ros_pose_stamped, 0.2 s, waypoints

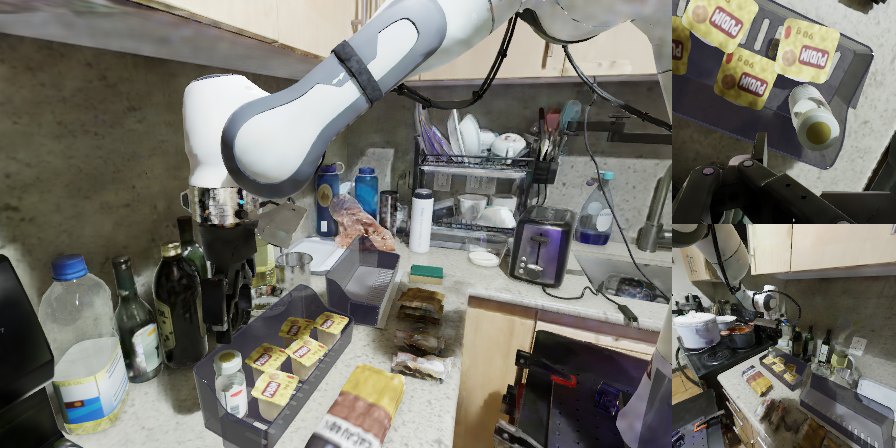R 577 273 178, -1 2 -100, -49 87 2, 87. Camera 200 578 487, 52 -80 -31, -84 -55 1
pose: {position: {x: 0.5771, y: 0.2731, z: 0.1776}, orientation: {x: 0.254, y: -0.967, z: -0.009, w: 0.002}}
gripper: {position: 0.0875}

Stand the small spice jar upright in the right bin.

pose: {position: {x: 0.5875, y: 0.2761, z: 0.1724}, orientation: {x: 0.245, y: -0.970, z: 0.000, w: 0.001}}
gripper: {position: 0.0876}
